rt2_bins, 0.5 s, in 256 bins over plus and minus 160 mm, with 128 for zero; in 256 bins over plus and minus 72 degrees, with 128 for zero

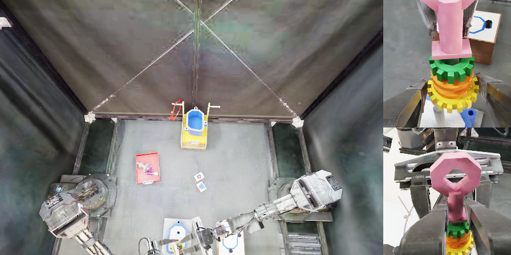R -207 49 209, -35 91 -22, 93 36 0, 13. L -211 56 143, 36 -88 -31, -92 -38 0, 45. Camera -167 16 1135, 44 0 -90, 2 -100 1

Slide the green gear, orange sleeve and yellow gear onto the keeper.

0 132 132 128 128 128 128 255 133 132 129 128 128 128 150
